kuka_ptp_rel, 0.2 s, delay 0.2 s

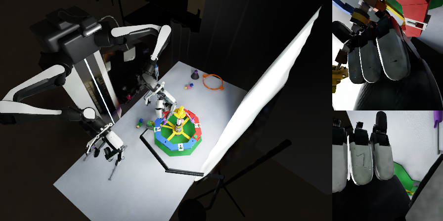R joints -24 -38 31 -72 -47 -29, 394 -287 154, -2 -39 -92, -91 -37 18, 91, tips 35 126 70, 36 8 77, 23 74 8, 39 72 -5, 53 72 -17. L joints 22 -67 38 -108 -79 67, 445 78 170, 74 -67 -6, 56 66 -50, 26, tips 30 -99 71, 31 -47 73, 20 -74 9, 32 -73 -5, 47 -73 -20. Camera 792 -290 1024, -36 40 -84, 74 67 0

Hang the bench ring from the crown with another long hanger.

R: PTP_REL {A1 -4.20, A2 1.37, A3 0.37, A4 -4.01, A5 2.69, A6 6.37}
R: GRIP(95.0)
L: GRIP(32.3)
